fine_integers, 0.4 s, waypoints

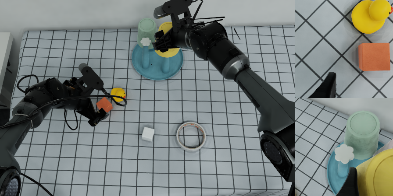R 512 -61 210, 64 29 -71, 41 -91 -1, 61. L 368 163 88, 26 -34 -90, -80 -60 -1, 99. Camera 34 29 845, 41 -3 -91, -7 -100 0
51177,-6133,20980,-26985,-5767,-11115,6118,36817,16289,8818,25859,-12969,5825,9875

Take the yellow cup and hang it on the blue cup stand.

51314,-6110,15543,-26982,-5741,-11106,5578,36831,16269,8809,25863,-12971,5832,9940
